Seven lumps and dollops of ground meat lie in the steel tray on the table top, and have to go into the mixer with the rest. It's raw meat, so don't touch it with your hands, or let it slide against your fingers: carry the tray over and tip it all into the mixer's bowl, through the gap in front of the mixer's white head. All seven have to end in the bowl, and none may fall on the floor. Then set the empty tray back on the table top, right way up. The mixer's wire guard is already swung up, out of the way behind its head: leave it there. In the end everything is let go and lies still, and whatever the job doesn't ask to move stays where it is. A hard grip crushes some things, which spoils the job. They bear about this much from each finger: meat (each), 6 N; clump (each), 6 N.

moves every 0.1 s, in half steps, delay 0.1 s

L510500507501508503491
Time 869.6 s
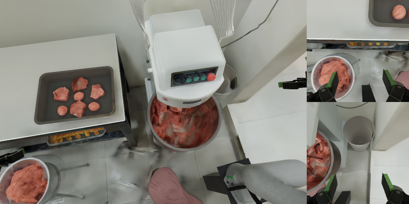C567 R652679350486586550597501524088e640632200 L357685272488588545597501524087e411639132

L520498513503516503491
L539498526503532508482
L553496539507544510490
L564496548509554510481
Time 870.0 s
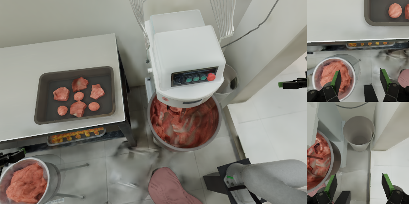C567 R652679350486586550597501524088e640632200 L361685274490588546599505514069e408638131

L570498550509556510490
L569500552509558510481
L569500552509558510490
L566500553509558510481
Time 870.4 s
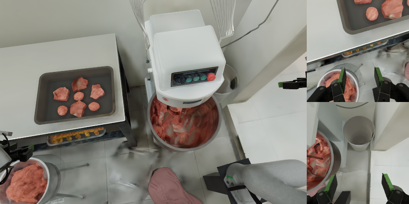C567 R652679350486586550597501524088e640632200 L370684279497586551599510490055e400638130

L564502552509558510489
L564500552508558512481
L564500552508558512490
L564498554508558512491
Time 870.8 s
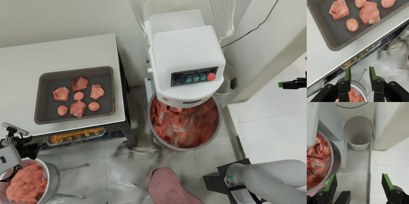C567 R652679350486586550597501524088e640632200 L379685286506584553591517462035e390635132

L563494556508556512500
L562492558506556511500
L561494560506556511500
L561496560508558512500
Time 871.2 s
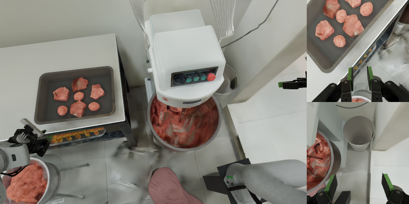C567 R652679350486586550597501524088e640632200 L390686292517583553573525437030e379631139

L560498562508558512500
L560500562508556512500
L560502562507556514500
L544498548505540509500
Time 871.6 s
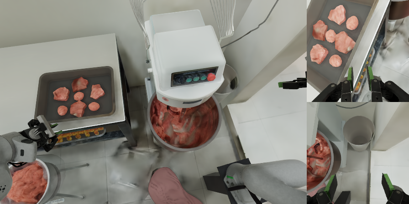C567 R652679350486586550597501524088e640632200 L398687298526583550553531421030e372627147

L539500546505536509500
L533500543506534507500
L534502541506534507500
L527498534505526504500
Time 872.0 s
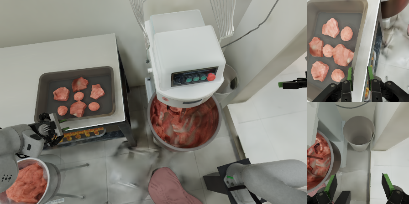C567 R652679350486586550597501524088e640632200 L404689303530584546536534413030e368624156

L523500532503522503500
L520502529504520502500
L518502528504518502500
L518502528504518502500
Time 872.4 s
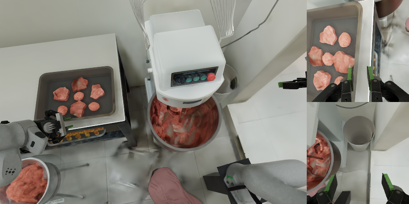C567 R652679350486586550597501524088e640632200 L407691305533584543524536410030e366622161

L519502526504518500500
L519502526504518500500
L519502526504516500500
L514498524503512499500
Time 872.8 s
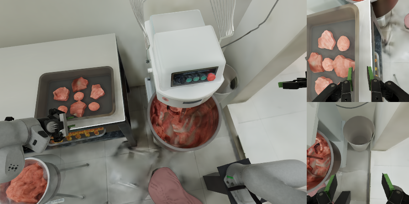C567 R652679350486586550597501524088e640632200 L409692307535584541517537409030e365622164

L511494520503506499500
L509492519
L508490517
L509490515
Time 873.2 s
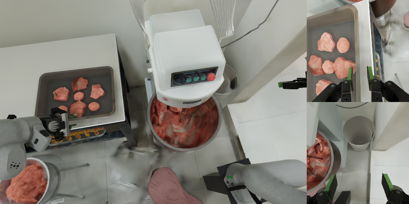C567 R652679350486586550597501524088e640632200 L410693308535585540514538408030e365621166

L509490515
L508492512
L505496509
L502500505
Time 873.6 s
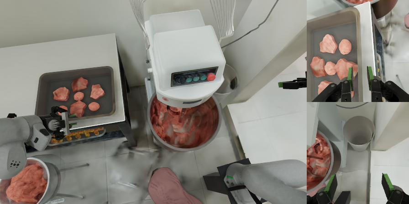C567 R652679350486586550597501524088e640632200 L411692309536584541514539409030e365621167

hold
hold
hold
hold
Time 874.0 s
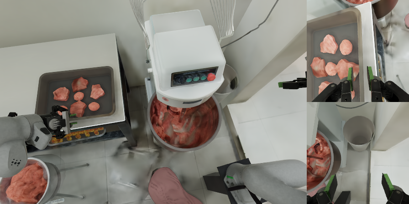C567 R652679350486586550597501524088e640632200 L411692310536584541514538409030e365620168

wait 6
L496504498
L494508499
L499526506
L509544515
L522566525
L530580531
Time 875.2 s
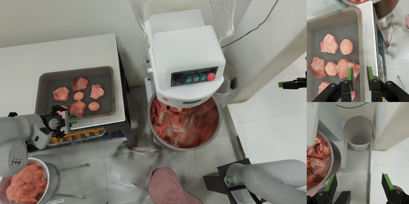C567 R652679350486586550597501524088e640632200 L411695311537583541514539409030e365620171

L525572528
L522566525
L516556522
L513546519
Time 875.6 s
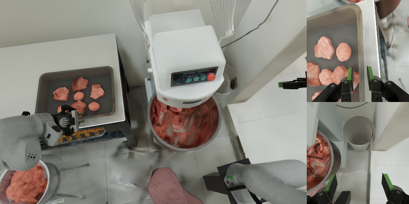C567 R652679350486586550597501524088e640632200 L415704315537583541514539409030e368617178

L511540516
L508534512
L507528510
L506524507
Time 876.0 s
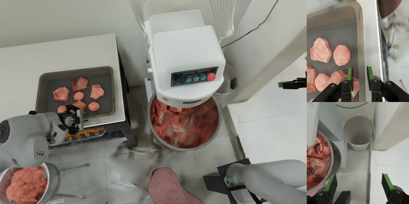C567 R652679350486586550597501524088e640632200 L417708317537584541514539409030e369616183

L506524507
L507524510
L507526510
L506522507
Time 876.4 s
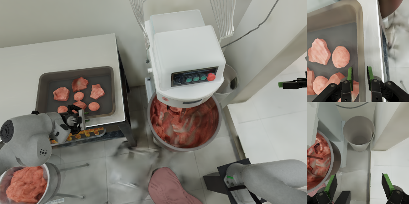C567 R652679350486586550597501524088e640632200 L418710318537583541514539409030e370616185

L502516505
L500510504
L498508504
L499506502
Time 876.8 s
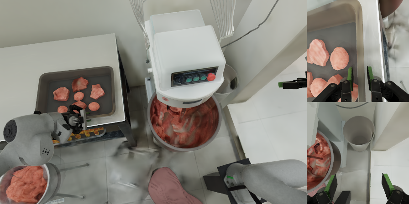C567 R652679350486586550597501524088e640632200 L418712319537584541514539409030e371616187

L499506502
L499506502
L499506502
L499504502
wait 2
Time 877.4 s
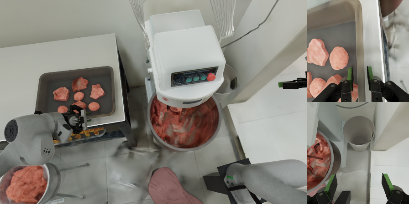C567 R652679350486586550597501524088e640632200 L418713319536584541514539409030e371615187

hold
hold
L500498500501502498470
L500498500501502498470
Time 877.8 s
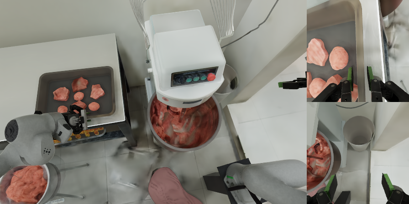C567 R652679350486586550597501524088e640632200 L418713319536584541513539409030e371615188

L502498501501500498471
L503496499500500500487
L503496499500500500491
L503496499500500500491
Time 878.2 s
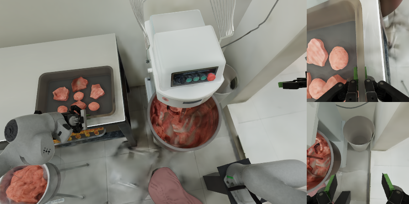C567 R652679350486586550597501524088e640632200 L418713319536584541513539409010e371615188

L503496499500500500491
L503496499
L503496499
L503496499
L503496499
L503484499
L503470499
L504444495
L504418495503502499491
L522400475503506499491
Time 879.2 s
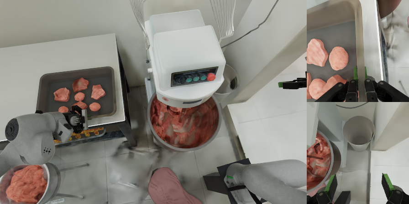C567 R652679350486586550597501524088e640632200 L420712318537585539513536408010e372615187

L539386456505512498491
L551390444510514498491
L550398441512516497491
L542414444514514498491
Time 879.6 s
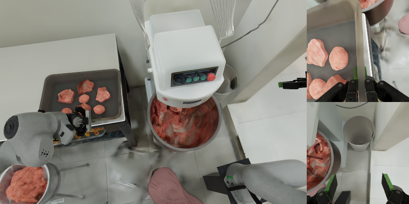C567 R652679350486586550597501524088e640632200 L430703310540586532508532406010e370616181

L520434459514510498491
L512446464513508499491
L507452470513506499491
L508452473513506499491
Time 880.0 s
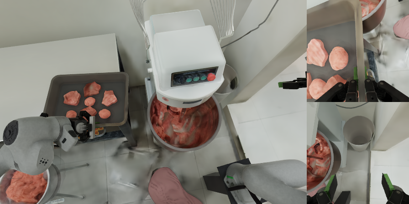C567 R652679350486586550597501524088e640632200 L436700304543585530504532405010e368617177

L508450477513506499491
L504450480513506499491
L503450484513504499491
L500450485513504499491
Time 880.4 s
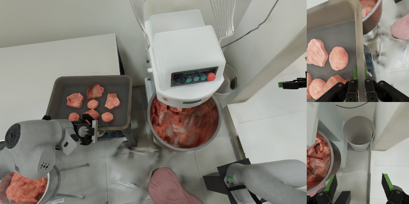C567 R652679350486586550597501524088e640632200 L439699301543585529502531405010e367618175

L501450487513504499491
L501450487514504498491
L499452488514504498491
L497452492514502498491
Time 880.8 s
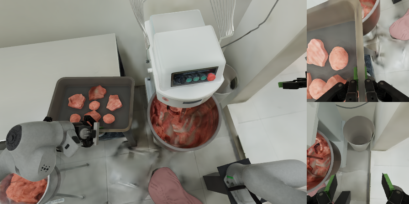C567 R652679350486586550597501524088e640632200 L440699299544585528500531405010e367618174

L493454495514502498491
L493454497514502498491
L491454500513502499491
L491454500513502499491
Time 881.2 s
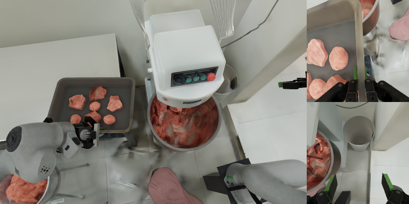C567 R652679350486586550597501524088e640632200 L441699298544585528500531405010e366619173

L491454500513502499491
L493456501512500497491
L494464499510500498491
L496478500507500499491
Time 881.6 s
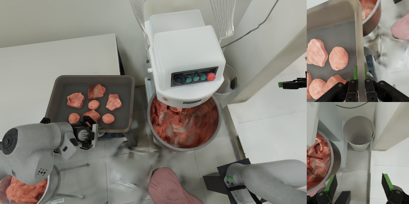C567 R652679350486586550597501524088e640632200 L440694298544584532499536407010e364620171

L496494498
L497506501
L498510504
L498508505
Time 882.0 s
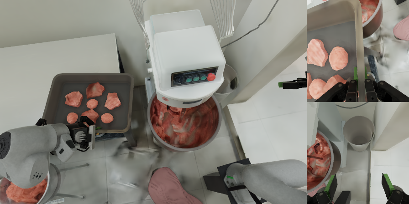C567 R652679350487586550597501524088e640632200 L440692297545583533499537407010e362621169

L499504508
L498502510
L500502511
L500502509
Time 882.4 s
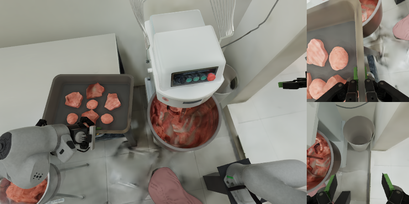C567 R652679350487586550597501524088e640632200 L440693297545583533499537407010e362621169

L500502509
L502502510
L500502509
L501500507
L500498504
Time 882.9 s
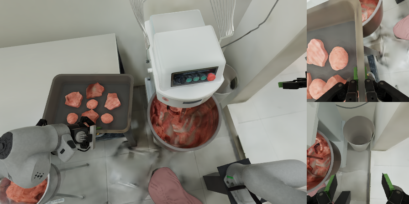C567 R652679350487586550597501524088e640632200 L440693298544583533499537407010e363621169

L501496503
L501494503
L499494502
L500498500
